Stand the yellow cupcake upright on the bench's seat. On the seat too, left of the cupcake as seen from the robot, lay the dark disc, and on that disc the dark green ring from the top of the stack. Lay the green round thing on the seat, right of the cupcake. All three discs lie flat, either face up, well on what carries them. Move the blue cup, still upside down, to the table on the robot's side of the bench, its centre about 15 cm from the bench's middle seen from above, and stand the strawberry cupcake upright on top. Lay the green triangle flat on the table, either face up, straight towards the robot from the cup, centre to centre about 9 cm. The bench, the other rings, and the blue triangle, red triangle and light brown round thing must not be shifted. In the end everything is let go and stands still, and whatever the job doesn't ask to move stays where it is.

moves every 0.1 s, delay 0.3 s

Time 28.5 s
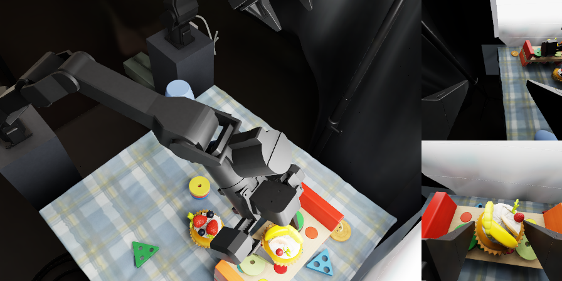C555 R532643297558569457437504422089 L540604392550567445425502434086

hold
hold
R498493502 L493504500500502500500
R495486504 L486507501500504500500
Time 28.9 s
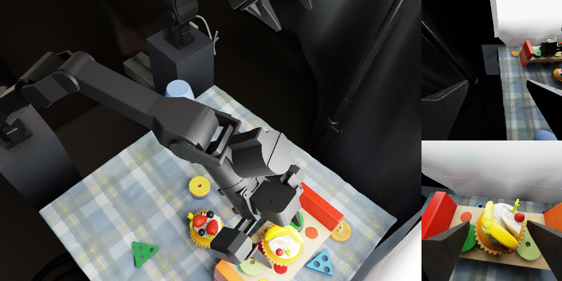C555 R532643297558569457437504422085 L540604392550567445425502434086

R487471508 L470516502501508501500
R481461512500499500500 L456522502501512501500
R469472512501496502492 L444529502502517502500
R460486509502493503492 L440531503502519502500
R447512505503490505489 L438531503502521501500
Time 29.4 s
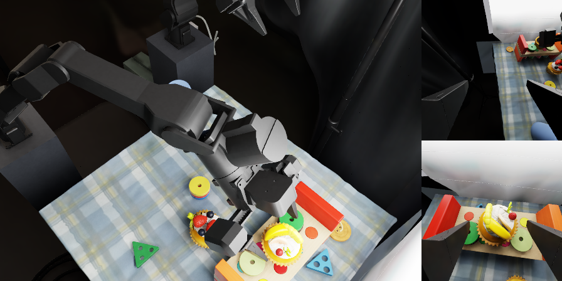C555 R528633300558569457438504422085 L529609392543568441419501442086

R438525501502488505495 L438532504502522501500
R434532501502487506495 L439532503502523501500
R433534501503487506500 L440533502502523501500
R433532500503487506500 L452533498501519501500
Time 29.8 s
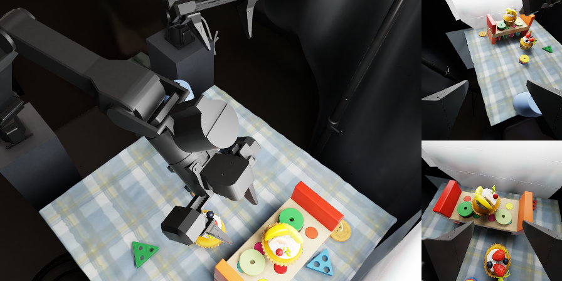C555 R508634302560573467448504415065 L505621394524571434406501467086

R434533501502488506500 L464533496501514501500
R442531500502491506500 L482524495500507500500
R451529500502492505500 L492517495500504500500
R470521499501495503500 L499508497
